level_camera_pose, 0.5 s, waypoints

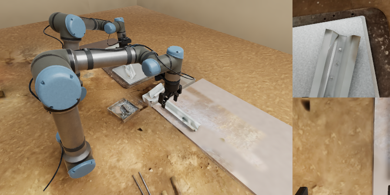R 132 640 698, 0 100 0, 78 0 62, 87. L -177 711 1381, 12 97 -19, -86 0 -51, 87. Camera 909, 0 65 76, 100 -1 0
R533660425500600500578500562087 L456678595512597481414500449087

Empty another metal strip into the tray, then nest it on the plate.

R514632400500600500578500562088 L461688603505598483404500471087
